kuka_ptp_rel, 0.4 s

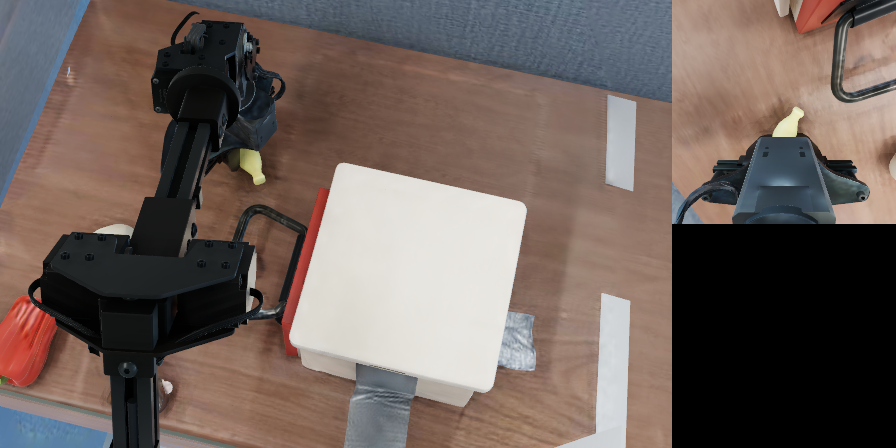R joints 13 43 -18 1 63 121, 421 98 29, 0 1 -100, -95 32 0, 21. Camera 73 -95 775, 37 11 -92, 28 -96 0

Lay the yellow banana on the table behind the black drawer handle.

PTP_REL {A1 -0.06, A2 1.40, A3 -1.33, A4 0.02, A5 0.02, A6 -0.09}
GRIP(0.0)
